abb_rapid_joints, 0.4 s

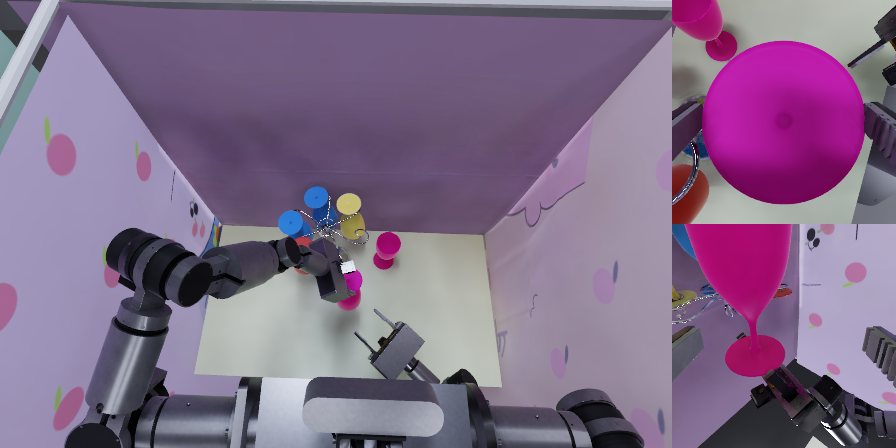R joints -126 100 84 -92 -65 -61 -138, 250 -40 234, 63 75 20, -76 65 1, 78. L joints 153 -109 -107 -82 -40 -23 -95, 349 21 339, 8 -44 -90, -96 -27 5, 75. Camera 52 38 1330, 42 2 -91, 3 -100 -1
T_ROB_R: MoveAbsJ [-125.9,100.2,84.2,-92.3,-64.7,-60.6,-137.7], vmax, fine, tool0;
T_ROB_R: g_MoveTo 78.0;
T_ROB_L: MoveAbsJ [152.9,-108.7,-107.2,-82.2,-39.5,-23.3,-94.6], vmax, fine, tool0;
T_ROB_L: g_MoveTo 74.9;

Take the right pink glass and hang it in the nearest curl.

T_ROB_L: MoveAbsJ [155.9,-112.9,-97.1,-67.0,-40.8,-33.9,-113.5], vmax, fine, tool0;
T_ROB_L: g_MoveTo 34.3;
